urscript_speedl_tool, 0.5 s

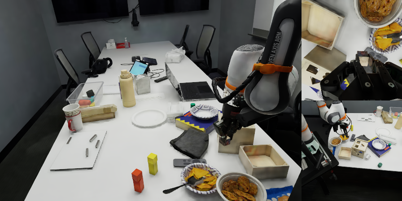R 244 464 627, -7 99 14, -92 0 -40, 28. Camera 625, -4 42 91, 100 8 0

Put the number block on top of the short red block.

speedl(in_tool([-0.024, 0.112, 0.001, -0.03, 0.00, -0.20]), a=5)
rq_move(254)
